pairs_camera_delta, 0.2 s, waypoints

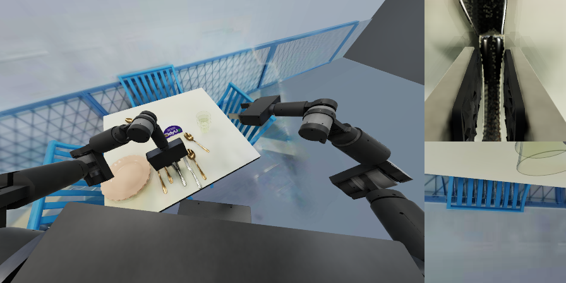R 119 -144 558, -62 -18 76, -68 60 -42, 86. L -180 141 612, 14 73 67, 84 -44 30, 9. Base. Head 6 54. Camera 609, 0 -57 -82

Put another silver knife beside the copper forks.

R: position x=+0 y=-1 z=-1 rotation rx=-0.4 ry=+0.0 rz=+0.0 | L: position x=+0 y=+4 z=+3 rotation rx=+0.0 ry=+0.0 rz=-0.1 grip=-9 | base forward=+0 left=+0 turn_left=+0.0 | head pan=+0.0 tilt=-0.2
